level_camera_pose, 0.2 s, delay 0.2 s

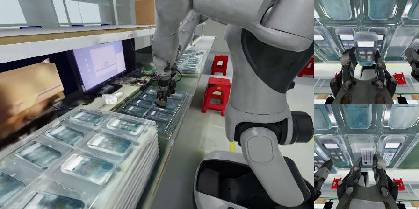R 80 410 849, 0 100 0, 38 0 92, 29. L 33 403 715, 0 100 0, 39 0 92, 52. Camera 457, 0 50 87, 100 0 0
R520603462500600500538500592029 L508601429500600500539500592052

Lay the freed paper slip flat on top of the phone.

R531601483500600500540500592015 L517601450500600500540500592039
